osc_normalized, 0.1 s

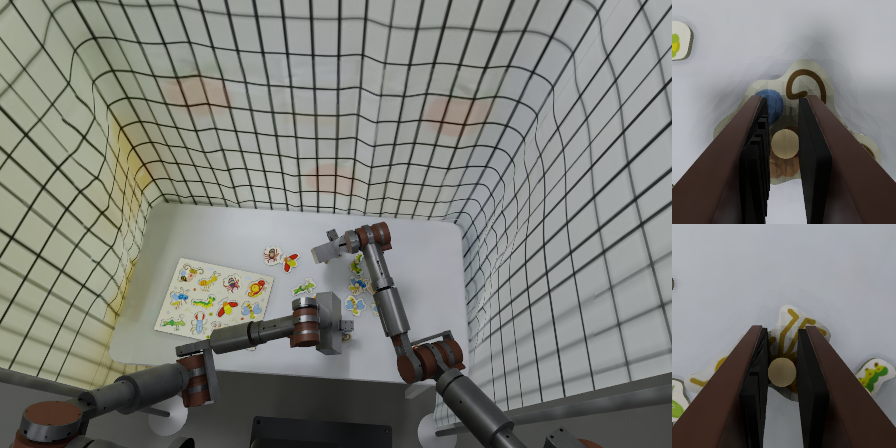R 581 -8 75, 32 16 -93, 43 -90 -1, 12. L 347 -41 47, 3 -30 -95, -100 -7 -1, 12. Camera 49 -38 1311, 45 2 -89, 6 -100 1

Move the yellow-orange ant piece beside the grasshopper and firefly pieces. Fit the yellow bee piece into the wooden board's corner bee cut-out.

[-0.009, 0.046, 0.014, 0.003, -0.024, 0.079, 1.00, 0.000, 0.000, 0.000, 0.000, 0.000, 0.000, 1.00]
